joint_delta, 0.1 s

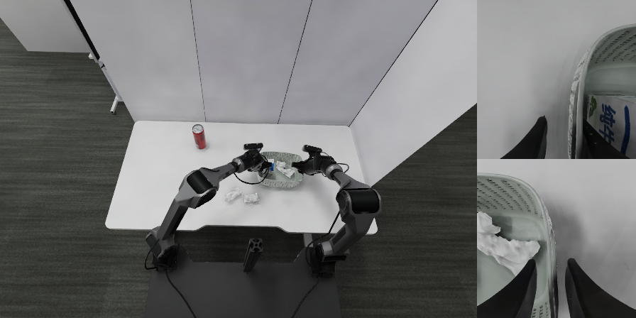R joints 6 99 -55 6 27 8, 373 -258 85, 37 10 -92, -10 -98 -15, 22. L joints -44 128 -101 15 49 -55, 380 -44 73, 34 -10 -94, -1 -99 11, 21. Camera -167 36 1069, 51 0 -86, 4 -100 2

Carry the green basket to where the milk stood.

R500476501488520502501 L498476514498492505501
